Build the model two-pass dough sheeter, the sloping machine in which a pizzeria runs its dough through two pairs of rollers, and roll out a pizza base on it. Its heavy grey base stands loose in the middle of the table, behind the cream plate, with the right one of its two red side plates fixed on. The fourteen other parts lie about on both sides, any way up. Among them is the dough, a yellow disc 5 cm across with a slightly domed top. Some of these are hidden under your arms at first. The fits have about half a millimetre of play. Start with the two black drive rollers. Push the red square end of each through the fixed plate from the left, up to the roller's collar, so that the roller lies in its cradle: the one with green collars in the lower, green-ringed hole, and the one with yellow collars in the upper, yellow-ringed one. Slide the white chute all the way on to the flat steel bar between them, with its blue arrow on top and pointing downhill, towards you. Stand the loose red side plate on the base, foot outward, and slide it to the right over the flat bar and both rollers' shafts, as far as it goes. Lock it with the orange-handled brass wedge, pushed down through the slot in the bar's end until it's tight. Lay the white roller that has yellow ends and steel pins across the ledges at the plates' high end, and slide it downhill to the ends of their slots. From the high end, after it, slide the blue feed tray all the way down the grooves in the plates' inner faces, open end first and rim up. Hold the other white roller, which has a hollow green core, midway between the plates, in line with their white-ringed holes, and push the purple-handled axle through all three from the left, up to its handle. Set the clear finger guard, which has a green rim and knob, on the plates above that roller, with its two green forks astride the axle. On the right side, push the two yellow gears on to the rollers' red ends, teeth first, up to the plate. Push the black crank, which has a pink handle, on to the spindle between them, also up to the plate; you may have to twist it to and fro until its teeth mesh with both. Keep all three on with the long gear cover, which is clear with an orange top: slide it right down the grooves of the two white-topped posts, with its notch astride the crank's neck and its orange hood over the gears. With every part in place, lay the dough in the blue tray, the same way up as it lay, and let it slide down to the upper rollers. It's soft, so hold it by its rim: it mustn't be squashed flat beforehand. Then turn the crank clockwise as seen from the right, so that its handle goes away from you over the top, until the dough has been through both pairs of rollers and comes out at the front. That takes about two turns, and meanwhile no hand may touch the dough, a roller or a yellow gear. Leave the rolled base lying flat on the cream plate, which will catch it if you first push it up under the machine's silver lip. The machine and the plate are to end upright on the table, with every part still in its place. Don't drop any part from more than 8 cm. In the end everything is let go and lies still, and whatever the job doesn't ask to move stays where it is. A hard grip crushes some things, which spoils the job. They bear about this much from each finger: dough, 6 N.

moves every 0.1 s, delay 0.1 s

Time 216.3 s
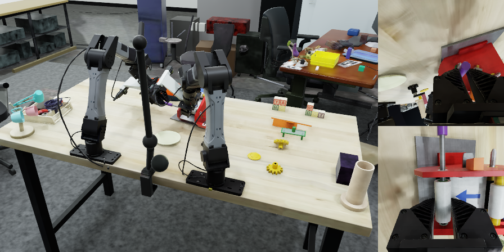C530 R504669582501577563543443570026 L477667598563577494550466580014

L508502494
R498499501 L510502493
R498499501 L511502492
R498499501 L510502493
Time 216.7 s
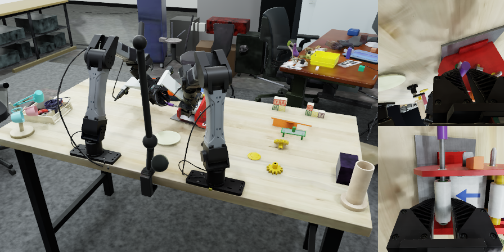C530 R505669582501578563543443570026 L479667597563577494550466580014

L508501494
L507501494
L507501494
L508501494
